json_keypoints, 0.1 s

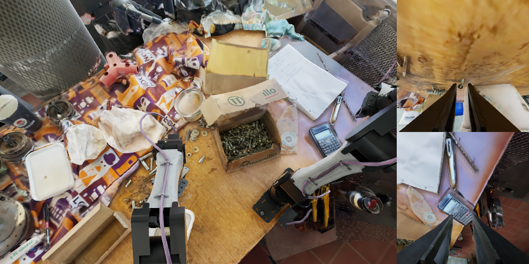R -21 -592 142, 2 -4 -100, -95 -31 0, 33. L 262 46 20, -16 44 -88, -94 -34 0, 19. Camera 146 3 794, 25 -24 -94, -69 -72 0
{"right": {"points": [-22.6, -587.6, 261.7, 4.8, -584.2, 141.9, -46.0, -600.4, 141.7]}, "left": {"points": [280.3, -7.2, 126.4, 243.4, 39.4, 20.4, 280.0, 52.5, 20.5]}}

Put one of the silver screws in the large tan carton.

{"right": {"points": [-22.6, -587.5, 261.6, 5.1, -583.9, 141.8, -46.4, -600.4, 141.6]}, "left": {"points": [280.9, -6.9, 112.8, 242.4, 42.9, 8.9, 278.0, 55.4, 8.5]}}
